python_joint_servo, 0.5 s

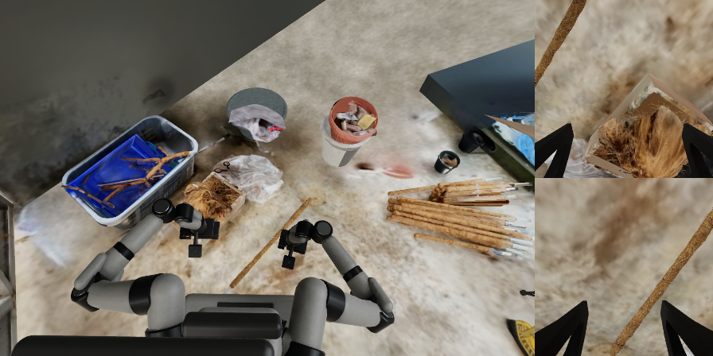R joints -6 54 -18 -126 -42 -44 -94, 362 -166 205, 1 -2 -100, 23 97 -1, 58. L joints -23 60 -25 -124 -29 -54 -92, 367 172 288, 2 -1 -100, -2 100 -1, 89. Camera -91 -50 1376, 56 -1 -83, 2 -100 3
right.servo_j([-0.112, 0.943, -0.315, -2.199, -0.732, -0.764, -1.638])
right.gripper.move(0.058)
left.servo_j([-0.404, 1.053, -0.433, -2.168, -0.500, -0.935, -1.610])
left.gripper.move(0.089)

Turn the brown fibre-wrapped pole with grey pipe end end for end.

right.servo_j([-0.231, 0.538, -0.453, -1.723, -1.058, -0.579, -1.514])
right.gripper.move(0.060)
left.servo_j([-0.403, 1.052, -0.436, -2.175, -0.501, -0.928, -1.612])
